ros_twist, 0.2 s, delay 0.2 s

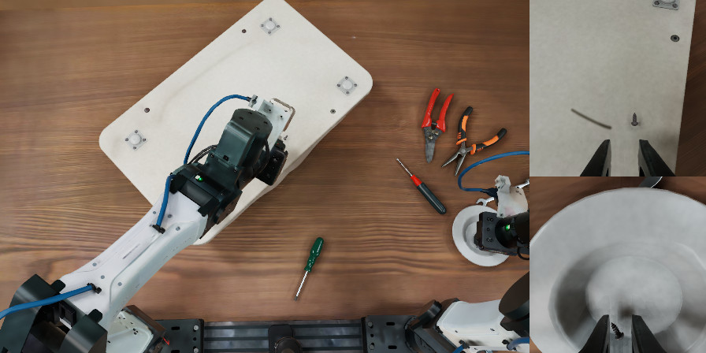R 174 -398 25, 4 11 -99, -17 -98 -11, 13. L 337 13 175, 62 -39 -68, -53 -85 1, 16. Camera 33 26 909, 30 0 -95, -2 -100 -1

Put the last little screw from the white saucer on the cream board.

right_twist: {linear: {x: 0.000, y: 0.000, z: 0.000}, angular: {x: 0.00, y: 0.00, z: 0.00}}
right_gripper: {position: 0.012}
left_twist: {linear: {x: 0.013, y: -0.014, z: -0.041}, angular: {x: 0.01, y: 0.01, z: -0.03}}
left_gripper: {position: 0.016}
